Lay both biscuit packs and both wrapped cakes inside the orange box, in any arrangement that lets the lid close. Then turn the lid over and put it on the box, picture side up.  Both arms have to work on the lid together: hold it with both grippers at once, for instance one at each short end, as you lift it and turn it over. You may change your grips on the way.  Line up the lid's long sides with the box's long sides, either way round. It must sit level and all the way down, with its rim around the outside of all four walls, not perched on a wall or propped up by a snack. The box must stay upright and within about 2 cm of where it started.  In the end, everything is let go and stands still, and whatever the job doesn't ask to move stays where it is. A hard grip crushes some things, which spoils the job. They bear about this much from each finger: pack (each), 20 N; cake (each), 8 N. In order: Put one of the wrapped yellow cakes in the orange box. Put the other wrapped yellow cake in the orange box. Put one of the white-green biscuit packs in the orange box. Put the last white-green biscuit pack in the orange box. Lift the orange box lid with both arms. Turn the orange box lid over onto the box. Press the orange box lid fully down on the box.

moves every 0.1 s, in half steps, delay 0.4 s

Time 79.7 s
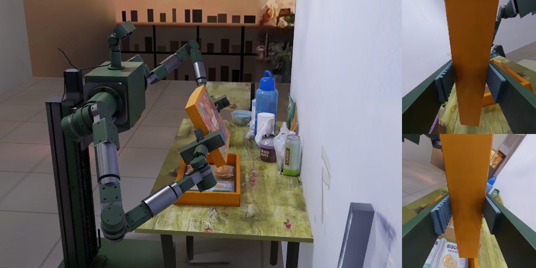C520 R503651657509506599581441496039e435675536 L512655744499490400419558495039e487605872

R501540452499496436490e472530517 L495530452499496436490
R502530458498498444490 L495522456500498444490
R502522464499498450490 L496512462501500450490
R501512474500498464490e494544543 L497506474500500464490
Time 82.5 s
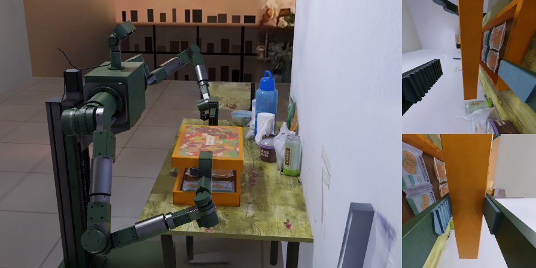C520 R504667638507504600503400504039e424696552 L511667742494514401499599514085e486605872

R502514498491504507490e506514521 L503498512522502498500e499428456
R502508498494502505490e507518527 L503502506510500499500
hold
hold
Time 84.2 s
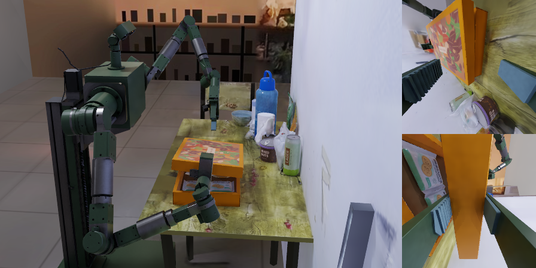C520 R504672637508515599509401514039e425699556 L512669750495558419504581558085e482570861

R498514498501496494490 L492544439532502499500
R498520498499498490490 L492544439532502499500
R498526498499498490490 L491538451528502499500
R498530498499500488490e492522537 L492530461522502498500
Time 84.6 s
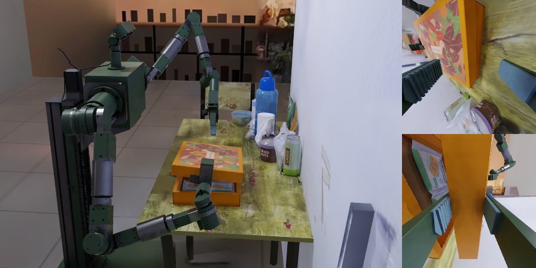C520 R504677637506514599510401514039e425701560 L511675740497572431505569572085e490563843

R498524498499502494490e494524543 L495518474514502499500
R500516498 L496512484508500499500
R500508498 L499506492
hold
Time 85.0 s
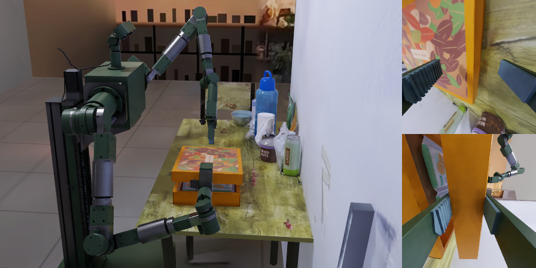C520 R504682636506515599501401515039e424704564 L509683729497585447505553584085e497555819

hold
hold
R502492500492500501516 L505512491
R502486498482500502516 L508526483500502500500
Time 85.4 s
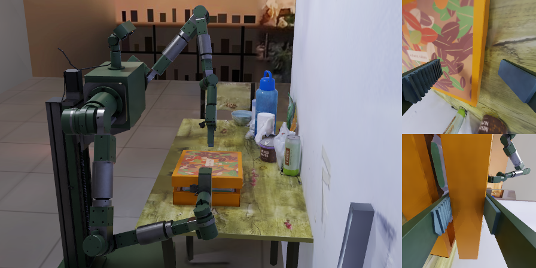C520 R504684636506514599501401514039e424706567 L509685727497586450506550586085e498554810

R502486496474500501527 L504528481
R500490496472500501515e536478476 L498524484
R500494496474500501520e532480483 L498518484
R502496496478500500516 L498512484
R501504490488500501500 L499508486
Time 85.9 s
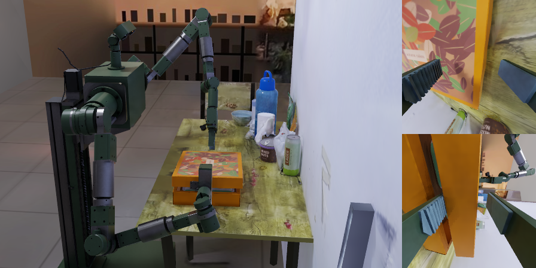C520 R504682636507523597502403522061e426704565 L510688725497586450506550586085e501557809

R500512484 L499506488
R499520490 L499504490
R500524498 L499500492
R500518504 L499500490
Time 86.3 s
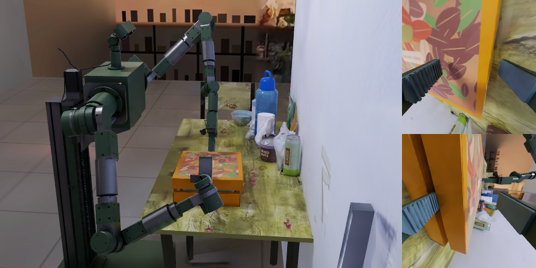C520 R504680635507538592502408538086e431700560 L510691721497586450506550586085e504561807

R501512508 L499500488
R500506504 L499500490500500500495
L499500492500500500495
L500500496500500500495
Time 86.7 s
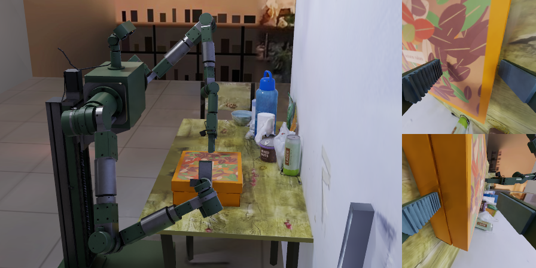C520 R504684633506540592503408539086e430700559 L509692719497586450506550586085e505561805

R500502500e503508514 L500500498500500500495
R500512500e500510516 L500500498500500500495
R500520502 L500500500500500500495
R500526500 L500500500500500500495
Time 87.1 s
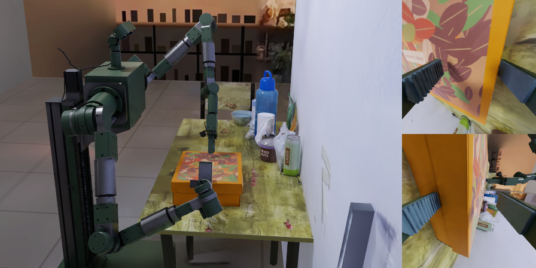C520 R504685634506540592503408540086e430700560 L509692717497586450506550586080e505561803

R500528500 L500500500500500500495
R498522500 L500500500500500500495
R498518500 L500500500500500500495
R500510500
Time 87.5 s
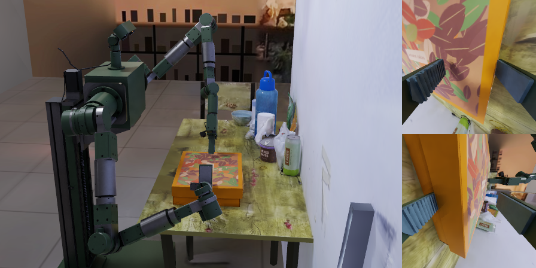C520 R504688634506540591503408540086e429702562 L510692717497587450506550586075e505561803

hold
hold
hold
R499502490 L501498506500500500512
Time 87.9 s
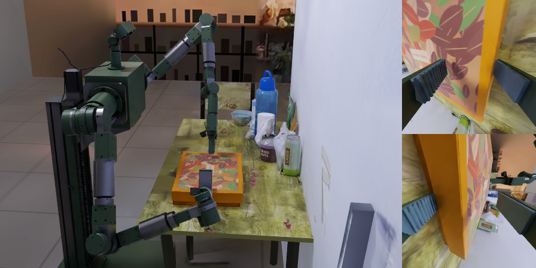C520 R504692633506539592503408539086e427703563 L510692717497587450506550586070e505561803

R498500480 L501496510500500500512
R497494468 L502486522500500500508
R498488458 L503474530
R497470452 L504458540
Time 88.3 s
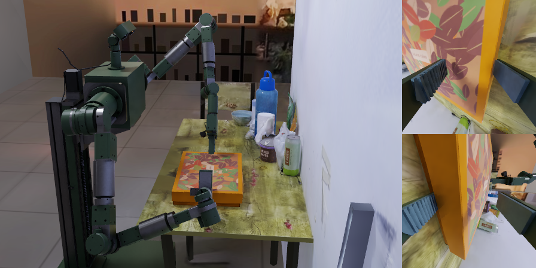C520 R504692633506539592503408539086e427702563 L510692717497587450506550586074e505561803

R497452450 L505448548
R497444456 L507442546
R498438462 L507438544
R497450474 L503454530
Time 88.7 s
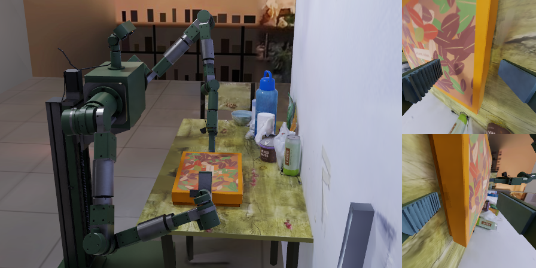C520 R504690627506539592503408539086e426700559 L510688722497587450506550586085e501557806

R499468486 L504470518
R499486494e513500507 L501486508
Re509506511 L500496502
hold
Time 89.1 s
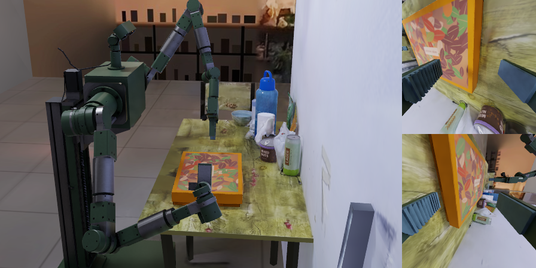C520 R503677617507539592503408539086e430695553 L511675732497587450506550586085e489545810

hold
hold
hold
hold
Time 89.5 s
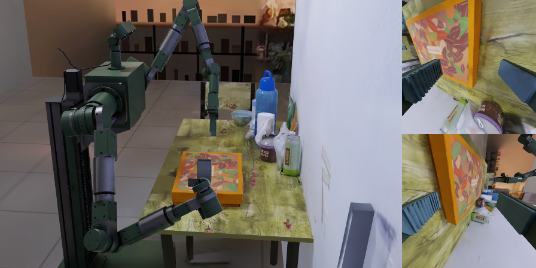C520 R503675617506539592503408539086e431694552 L511673733497587450506550586085e486542810

hold
hold
hold
hold
hold
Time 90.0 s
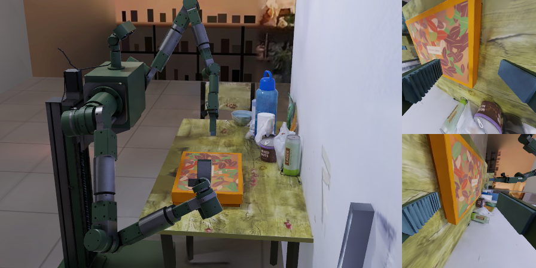C520 R503676616506539592503408539086e431695553 L511673733497587450506550586085e486542810

hold
hold
hold
hold
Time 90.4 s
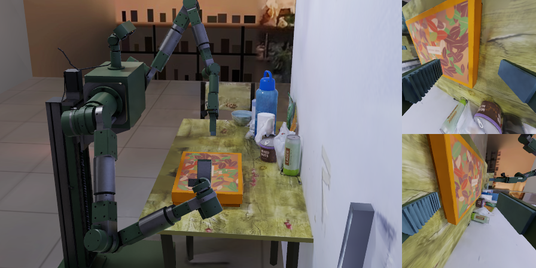C520 R503676616506539592503408539086e431695553 L511673733497587450506550586085e486542810

done
